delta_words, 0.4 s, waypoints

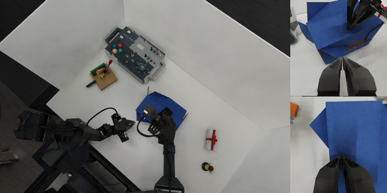R 63 1116 126, -24 94 23, 64 -3 77, 0. L -57 1107 104, 77 55 34, 40 0 -91, 0. Camera 1269, 1 98 22, 100 -1 0

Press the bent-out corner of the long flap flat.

R right 1 down 13 near 5 tipnear 2 L right 34 down 12 away 19 tipnear 1 cw 2 tipleft 2
